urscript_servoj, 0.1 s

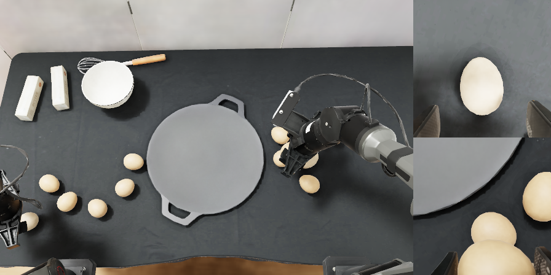R joints 17 94 -48 13 38 -50, 286 -187 90, 13 20 -97, 84 -55 0, 49. L joints 27 80 -27 15 40 -96, 143 424 78, -6 16 -98, 93 36 1, 60. Camera -2 -8 866, 38 2 -92, -1 -100 -2
servoj([0.2902, 1.6338, -0.8420, 0.2275, 0.6603, -0.8748]) # right
rq_move(129) # right
servoj([0.4666, 1.3977, -0.4671, 0.2691, 0.7032, -1.6748]) # left
rq_move(103) # left

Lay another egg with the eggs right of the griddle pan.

servoj([0.0237, 1.5937, -0.7491, 0.2323, 0.5965, -0.9047]) # right
rq_move(144) # right
rq_move(105) # left
